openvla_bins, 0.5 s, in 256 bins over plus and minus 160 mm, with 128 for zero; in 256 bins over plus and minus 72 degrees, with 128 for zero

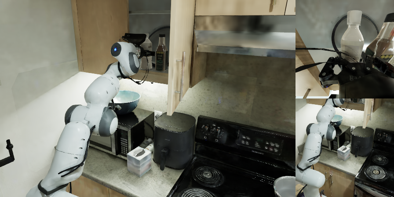R 4 -284 1398, 48 -13 87, 88 17 -45, 78. Camera 965, 0 -94 -35

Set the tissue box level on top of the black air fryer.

127 128 128 128 128 128 224
